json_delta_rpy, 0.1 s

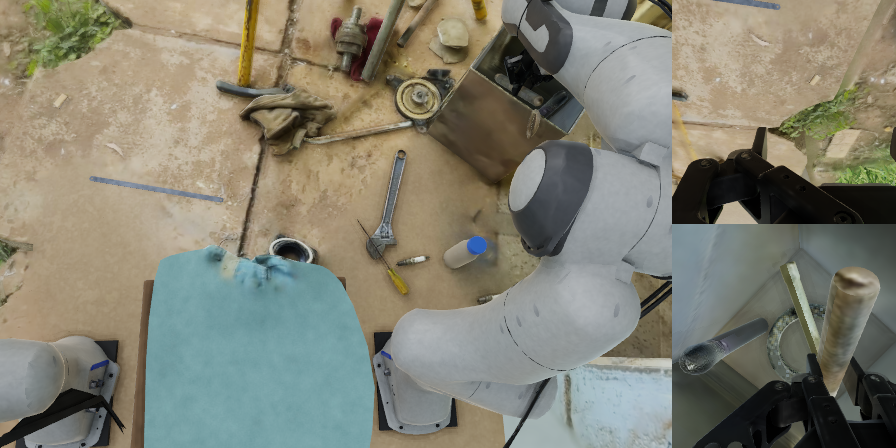R 551 -582 225, -16 -7 -99, -5 100 -7, 22. L 348 411 388, 48 0 -88, 2 100 1, 88. Camera 27 -78 1029, 27 -11 -96, -3 -99 11

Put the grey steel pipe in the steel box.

{"right": {"position": {"x": -0.1, "y": 0.1, "z": -0.6}, "rotation": {"roll": 0.0, "pitch": 0.1, "yaw": -0.2}, "grip": 0.64}}
